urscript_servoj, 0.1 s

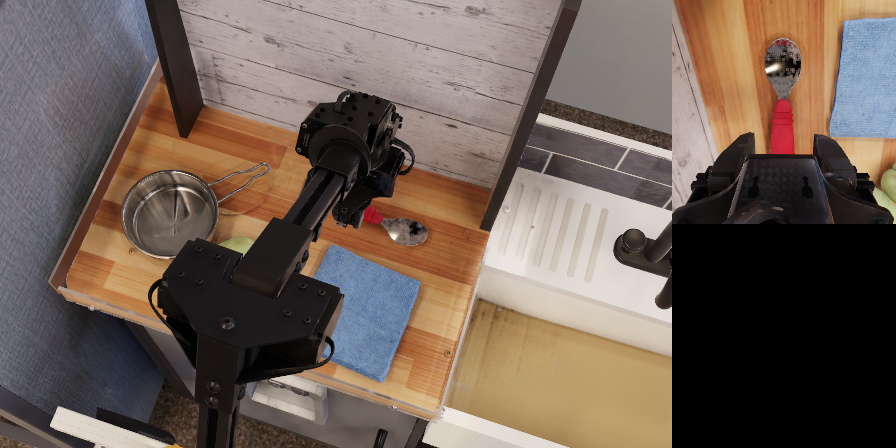R joints -2 28 7 3 56 91, 368 1 48, 0 1 -100, -100 8 1, 44. Camera 10 -98 873, 36 12 -92, 33 -94 0
servoj([-0.0309, 0.4917, 0.1168, 0.0453, 0.9721, 1.5947])
rq_move(39)

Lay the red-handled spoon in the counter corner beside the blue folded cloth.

servoj([-0.0119, 0.5180, 0.1298, 0.0390, 0.9301, 1.6163])
rq_move(35)
